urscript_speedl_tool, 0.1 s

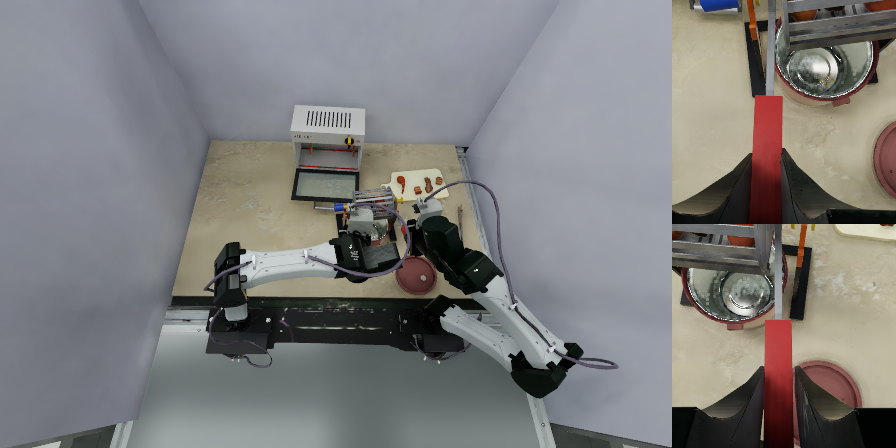R 228 747 361, -21 57 80, 97 2 24, 18. L 64 755 340, 3 58 81, 100 0 -4, 18. Camera 979, 2 88 47, 100 -2 0

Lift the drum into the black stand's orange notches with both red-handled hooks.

speedl(in_tool([-0.015, 0.007, 0.008, -0.06, -0.15, -0.09]), a=5) # right
rq_move(255) # right
speedl(in_tool([0.005, -0.018, 0.008, 0.08, 0.01, 0.02]), a=5) # left
rq_move(255) # left
